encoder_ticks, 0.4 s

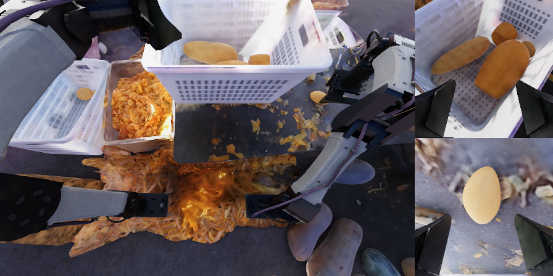R joints -32 151 145 -71 12 83, 472 -540 49, 8 -30 -95, -89 40 -20, 87. L joints -3 96 90 -12 47 13, 467 108 327, 61 -76 -22, -78 -63 2, 87. Camera 74 1 564, 32 0 -95, 1 -100 0
1689,3767,3700,1243,2188,2989,87,2017,3145,3072,1907,2585,2191,87

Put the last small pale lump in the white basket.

1692,3769,3658,1292,2208,2995,81,2017,3145,3072,1907,2585,2191,87
